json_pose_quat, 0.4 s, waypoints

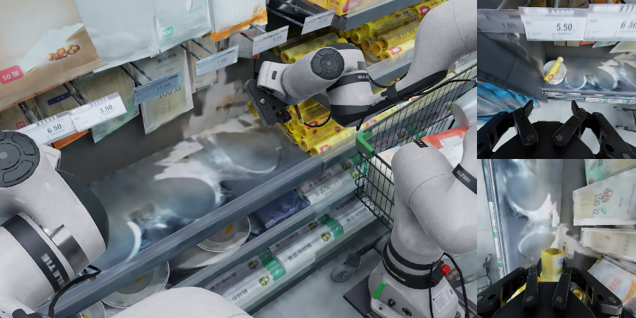R 530 -307 271, 68 -7 -73, 74 2 68, 47. L 353 361 412, 51 1 -86, 2 -100 -1, 89. Camera -264 384 1052, 58 -45 -68, -61 -79 0
{"right": {"position": [0.530, -0.307, 0.271], "rotation": [0.284, 0.660, 0.657, 0.229], "gripper": 0.047}, "left": {"position": [0.353, 0.361, 0.412], "rotation": [0.005, -0.964, -0.008, -0.265], "gripper": 0.089}}

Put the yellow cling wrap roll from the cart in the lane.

{"right": {"position": [0.530, -0.439, 0.267], "rotation": [0.305, 0.653, 0.636, 0.274], "gripper": 0.006}}
